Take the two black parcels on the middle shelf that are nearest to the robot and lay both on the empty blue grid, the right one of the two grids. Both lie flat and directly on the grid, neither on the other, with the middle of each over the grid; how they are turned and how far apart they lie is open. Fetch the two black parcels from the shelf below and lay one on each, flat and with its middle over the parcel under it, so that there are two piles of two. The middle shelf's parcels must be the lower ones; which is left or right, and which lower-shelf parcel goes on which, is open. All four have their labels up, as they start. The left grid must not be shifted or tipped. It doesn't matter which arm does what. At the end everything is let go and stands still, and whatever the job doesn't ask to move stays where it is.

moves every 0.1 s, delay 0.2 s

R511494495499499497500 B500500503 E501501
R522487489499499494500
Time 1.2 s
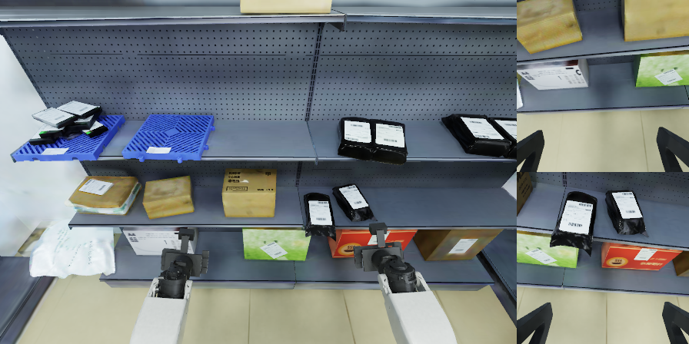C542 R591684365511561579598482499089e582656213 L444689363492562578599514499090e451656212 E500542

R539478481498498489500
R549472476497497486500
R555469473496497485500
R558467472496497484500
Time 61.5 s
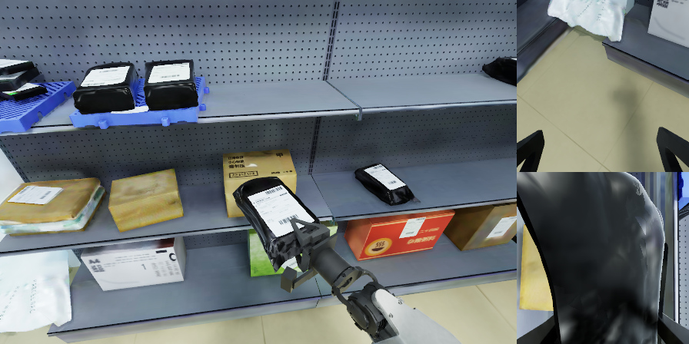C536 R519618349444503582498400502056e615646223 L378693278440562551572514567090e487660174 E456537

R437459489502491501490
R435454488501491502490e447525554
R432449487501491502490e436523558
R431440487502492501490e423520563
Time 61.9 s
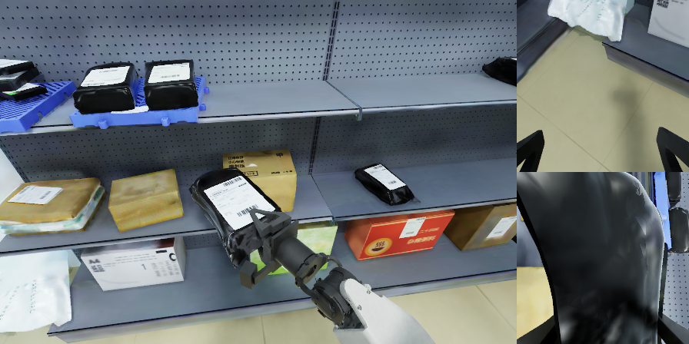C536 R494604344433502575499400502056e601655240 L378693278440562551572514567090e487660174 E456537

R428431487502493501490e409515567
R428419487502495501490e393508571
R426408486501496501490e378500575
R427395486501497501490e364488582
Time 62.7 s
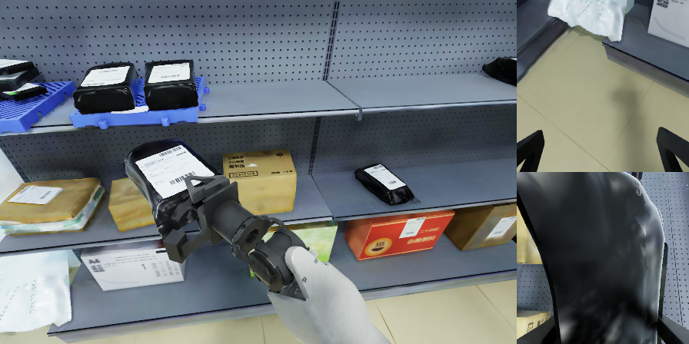C536 R468579341428502570498400502056e567660266 L378693278440562551572514567090e487661174 E456537

R423344480501501501490e336413607 L501503501e501499500
R427342479e347400604 L500505500e501492500
R431340478502502501490e358391600 Le501486501
R440352478502502502490e374397588 L500496500e501486501
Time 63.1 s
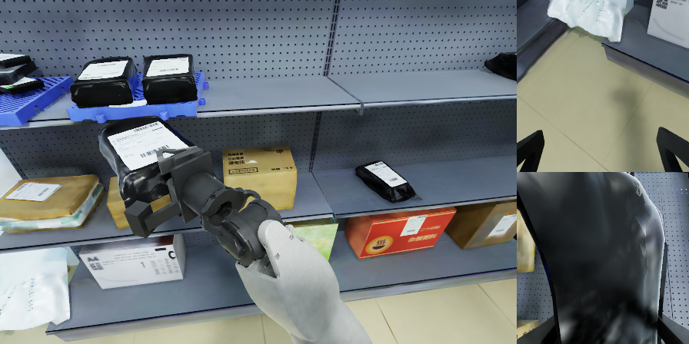C538 R457566340427503568498400502056e549656279 L379692275439562550571514569090e490661173 E456537

R448370479e391406575 L500494501e501488500
R457389480e407419563 L500495500
R465409481e423432551
R473427483e440445540
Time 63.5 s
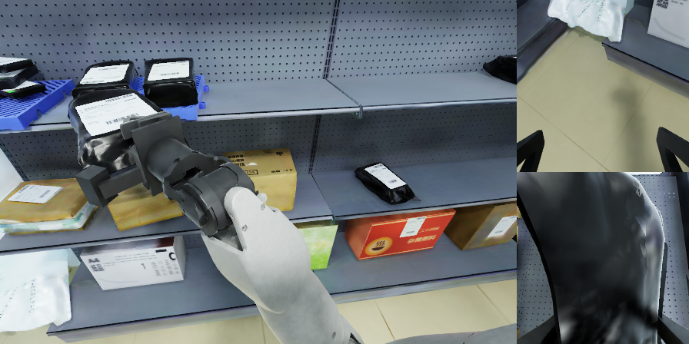C536 R448548341429502570499400502056e531645289 L375689279440562551572514568090e484657174 E456537

R481443486e455456529
R488459490e470469519
R495475495e484482509
R499491499
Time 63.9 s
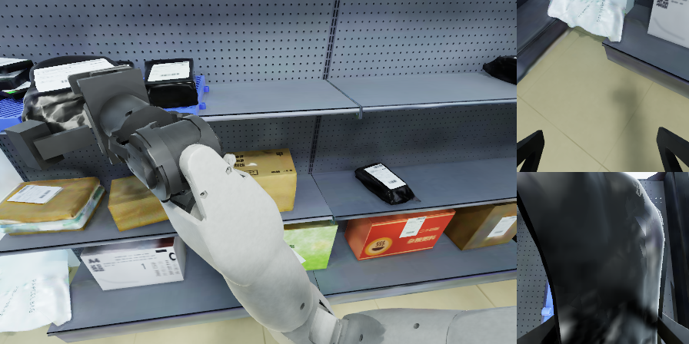C536 R444534337429502571499400501056e521636298 L378692279440562551572514567090e487660174 E456537

hold
hold
hold
hold
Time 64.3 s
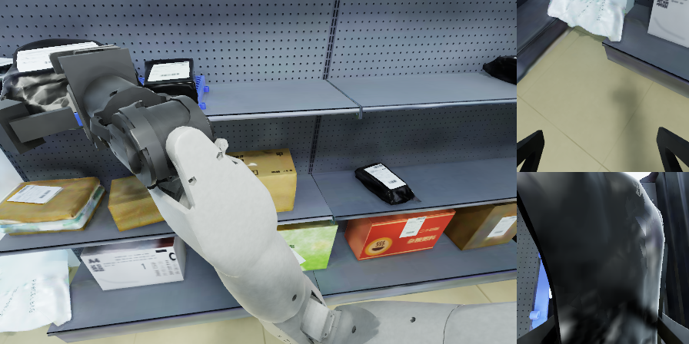C536 R443531336429500571500400500056e517633301 L378692279440562551572514567090e487660174 E456537

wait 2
R493500512500502500490
R487501525500503500490
R478502541501506500490e505489521
R474502552501508500490e504485525
R472502560501509499490
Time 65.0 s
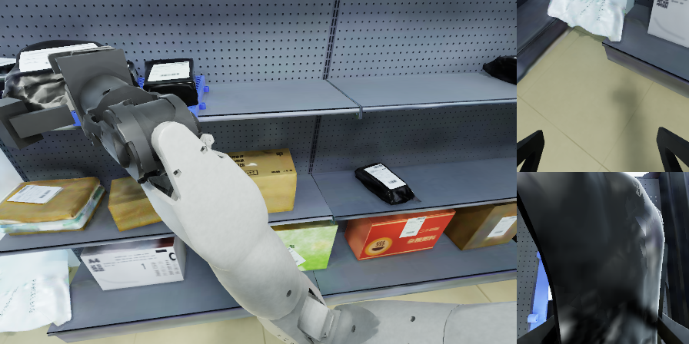C536 R438532344432500574501400501056e517631303 L378692279440562551572514567090e487660174 E456537

R472503561500509500490
R469503558500508500490
R468503557500508500490e490476518
R471501555500508500490e490474519
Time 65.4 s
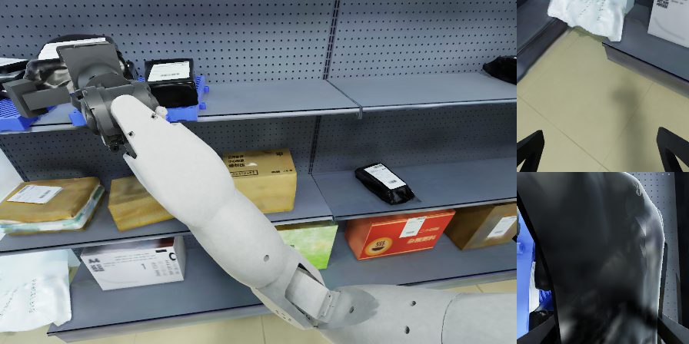C536 R429534365441499581500400499056e516626309 L378692279440562551572514567090e487660174 E456537

R475499554501508500490
R482502540501506500490
R486507528500504500490
R491512514
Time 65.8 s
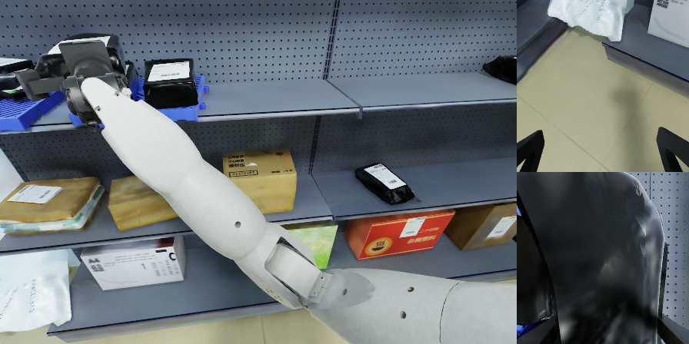C536 R417537389451500587499400499056e512618314 L378692279440562551572514567090e487660174 E456537

R495517507e508504503
R499520503e512507503
R501521503
R503513504500501500536
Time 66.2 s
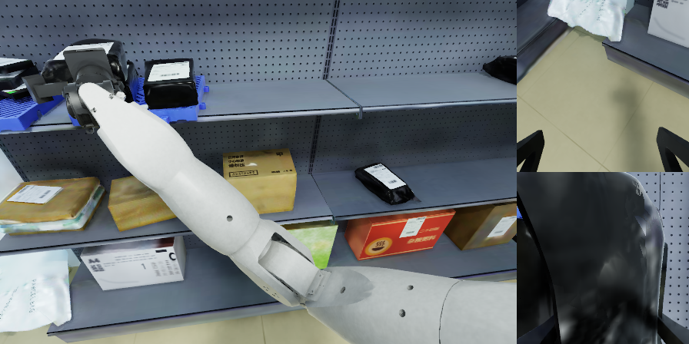C536 R414542392452499588500400499056e512617315 L378692279440562551572514567090e487660174 E456537

R501506502499500499536
R501505501498500499529
R501503501499500500509
R500503501
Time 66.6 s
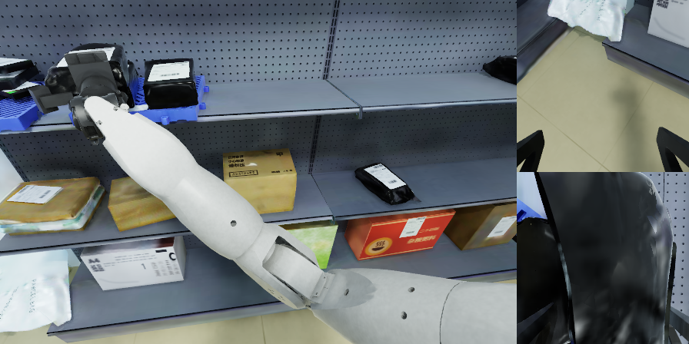C536 R414545393452498588501400498085e514620315 L378692279440562551572514567090e487660174 E456537

R500503501
hold
R505499489
R508499477499498499500
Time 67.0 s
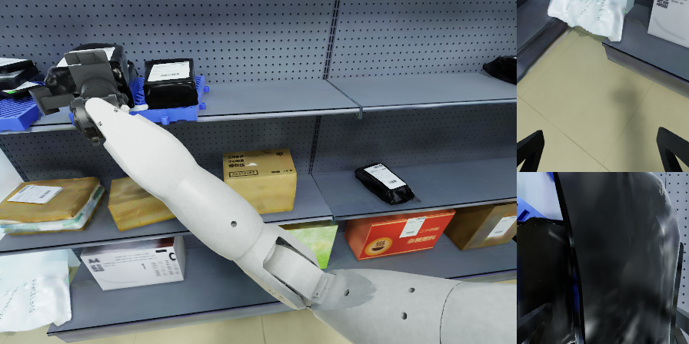C536 R414546393452498588500400498089e515620314 L378692279440562551572514567090e487660174 E456537

R510496468
R510495464500497499500
R506480478
R502466493
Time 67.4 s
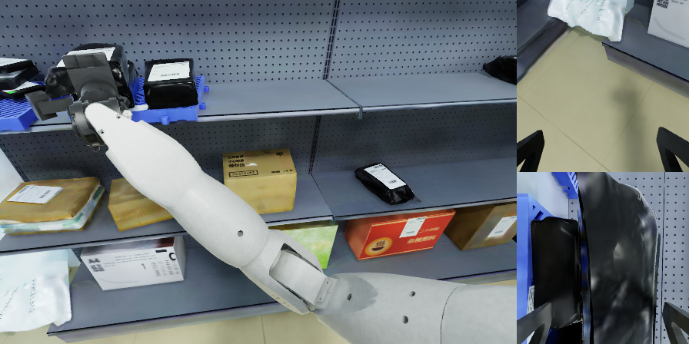C536 R417546384451500587500400500089e516622314 L378692279440562551572514567090e487660174 E456537

R497466509
R495472517
R492488522e496483512
R490499524e499487510
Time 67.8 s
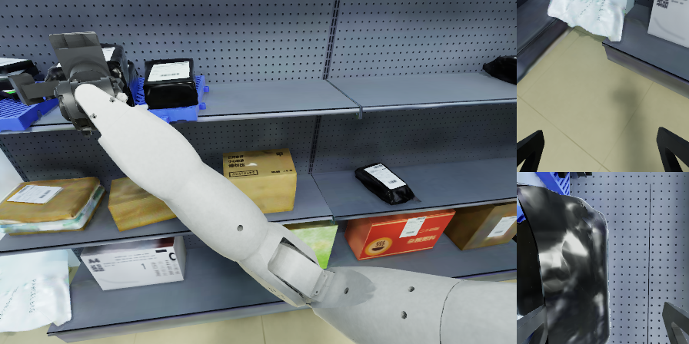C536 R418534383450499587500400499089e514618316 L378692279440562551572514567090e487660174 E456537

R491499527
R491499527
R492498524
R493497522
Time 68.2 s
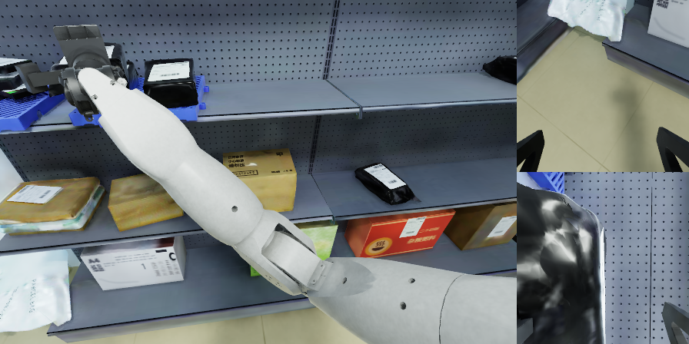C536 R414536393450500586500400500089e512613319 L378692279440562551572514567090e487660174 E456537

R495497512
R498497504
R499497499
R499498499
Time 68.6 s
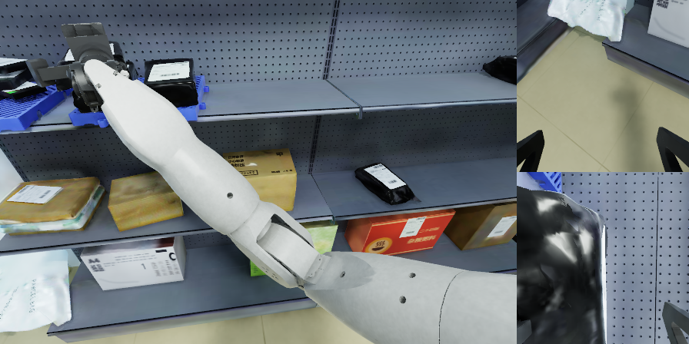C536 R413536399450501587499400500089e511611320 L378692279440562551572514567090e487660174 E456537

R499498499
R499498500
R499498500
R500498499
R500497500
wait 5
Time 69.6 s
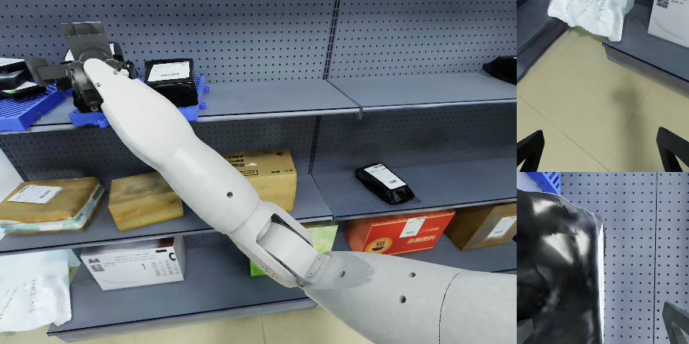C536 R413535399450500586499400500089e511612320 L378692279440562551572514567090e487660174 E456537

R505499486
R511499472
R520501455
R527506447
R544517460498501500500
R558527479497502500500
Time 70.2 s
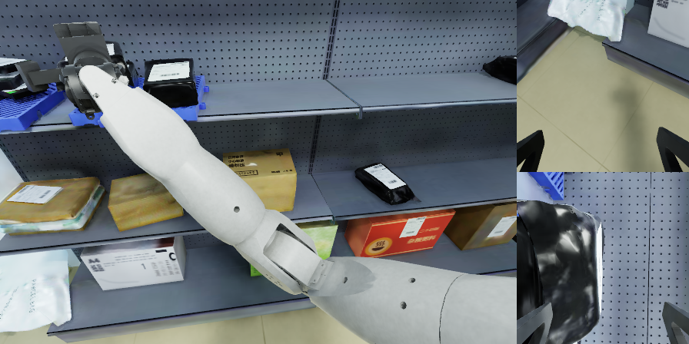C536 R418535386449500586499400500089e515616318 L378692279440562551572514567090e487660174 E456537

R567535501497503499500
R568538511496503498500e560531504
R566540512496503497500
R566538511497503497500
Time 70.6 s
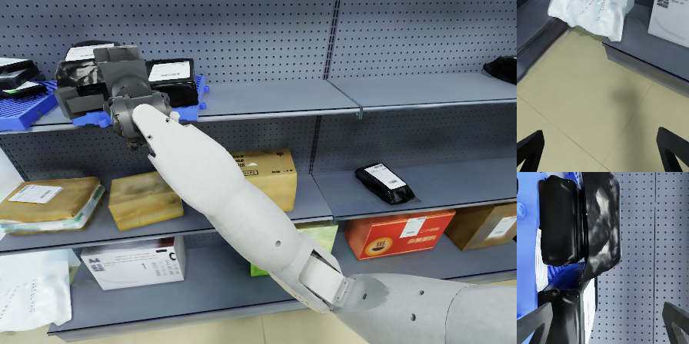C536 R443546379451504587499400504089e532630316 L378692279440562551572514567090e487660174 E456537

R562537510497502498500
R539527505498501498500
R537526504498501498500
R526515502
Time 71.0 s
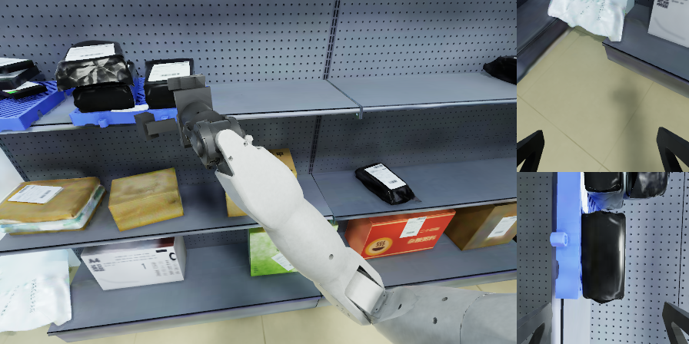C536 R464557382454508588497400508089e551639315 L378692279440562551573514567090e487660174 E456537

R537519505498502498500
R528516504
R536520505498502498500
R528518503
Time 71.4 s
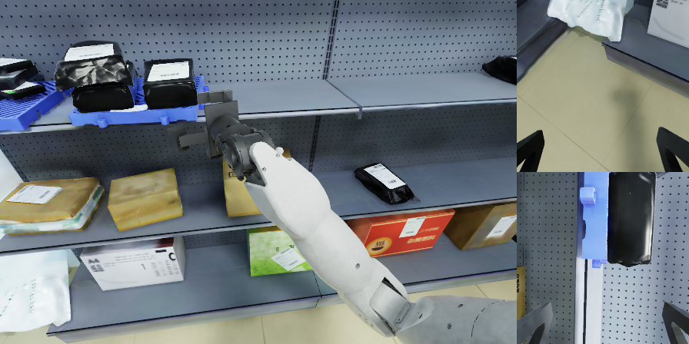C536 R476565384455511589496401510089e564643312 L378692278440562551572514567090e487660174 E456537

R535521504
R528518503499501499500
R536522505498502498500
R529519503498501498500
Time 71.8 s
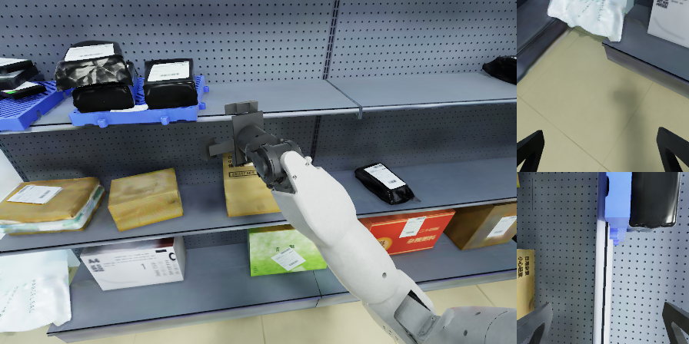C536 R491572386457513589495401512089e577647306 L378692278440562551572514567090e487660174 E456537

R535521504498501498500
R528518503
R535521504498501499500e536501480
R528519502497501499500e530500483
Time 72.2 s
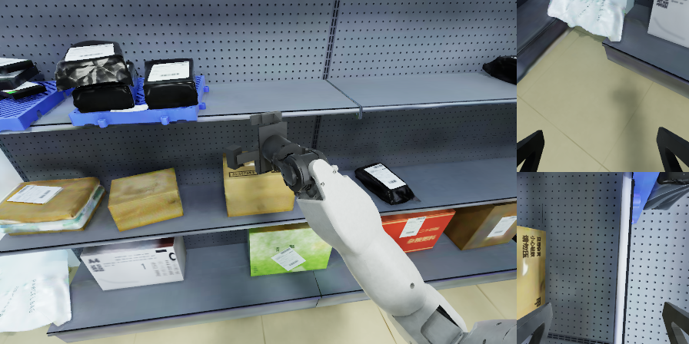C536 R502578388458515589494401514089e588649300 L378692278440562551572514567090e487660174 E456537

R537522504497502498500
R530518503
R536522504498501498500
R527520502498500498500
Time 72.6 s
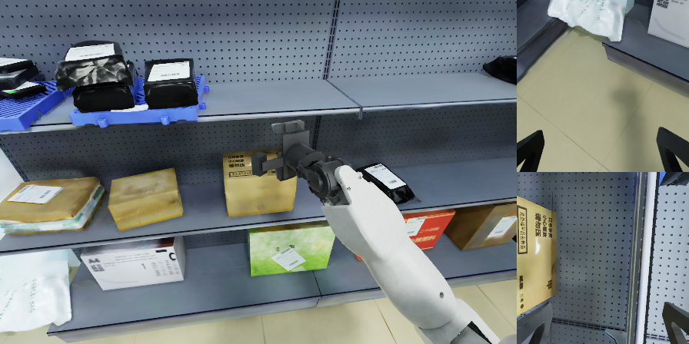C536 R515585390460518590494402516089e599650292 L378692278440562551572514567090e487660174 E456537

R538523504497502498500
R527519502
R539523504497502499500
R526518502
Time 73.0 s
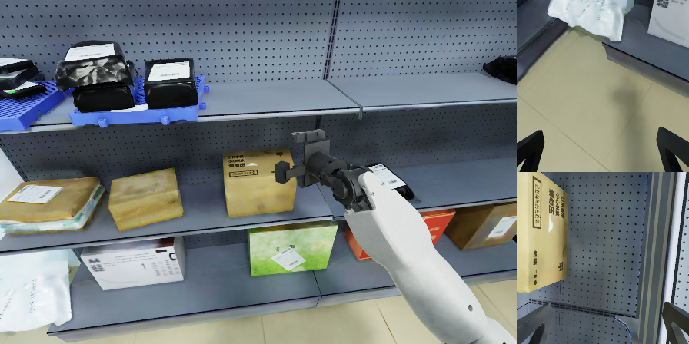C536 R531593392462521590492402519089e609650282 L378692278440562551572514567090e487660174 E456537

R542526506497502498500
R551533507497501498500
R568539511496504498500
R565545510494503497500e529489462
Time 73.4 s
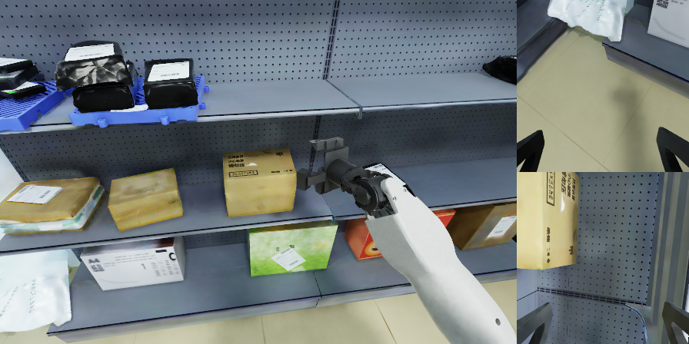C536 R546600394462521590492402519089e616650271 L378692278440562551572514568090e487660174 E456537

R562541512494502498500e527487471
R564536515495502497500
R566533519496503497500
R563532522496502498500
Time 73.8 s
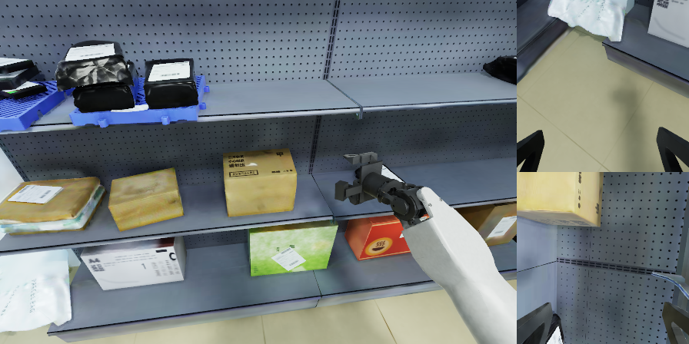C536 R572615399465528590490404526089e626646259 L378692278440562551572514567090e487660174 E456537

R563531525495502499500
R564528528495502498500
R562523532496502498500e522482517
R561521535496502498500e522480522
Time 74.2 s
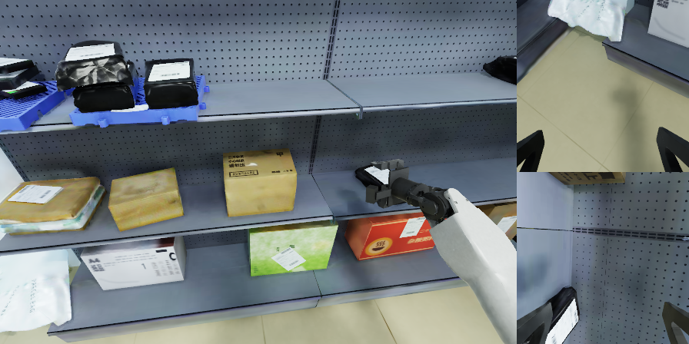C536 R597627408468533589489406532089e632642259 L378692278440562551572514567090e487660174 E456537

R561519537496501498500
R561517539497501498500
R560516540497501498500
R559515540496501498500
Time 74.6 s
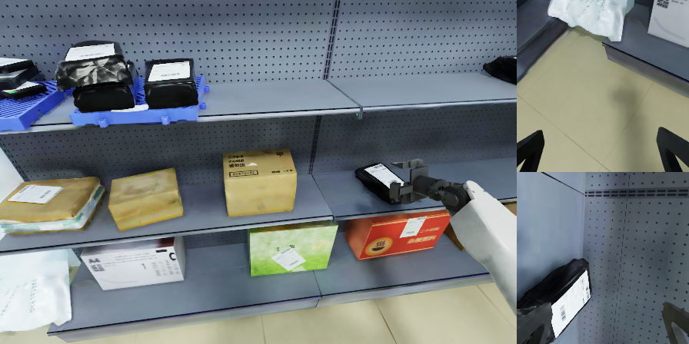C536 R619635420470538587488407536089e639637266 L378692278440562551572514567090e487660174 E456537

R555512538497501498500
R551510535498502499500
R538506526
R528504519498501499500e508481522
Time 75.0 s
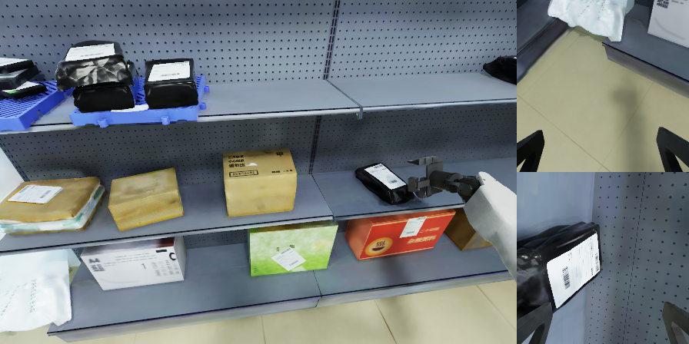C536 R644643436471542586487409540089e643629281 L378692278440562551572514567090e487660174 E456537

R513501510e507487511
R504500504
R501498500
hold
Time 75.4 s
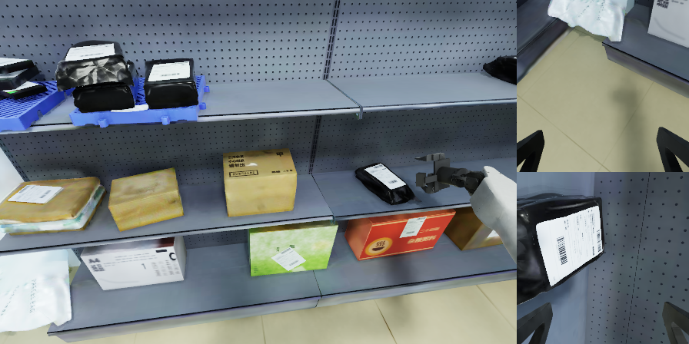C536 R651644441473544586487410542089e645624288 L378692278440562551572514567090e487660174 E456537

hold
hold
hold
hold
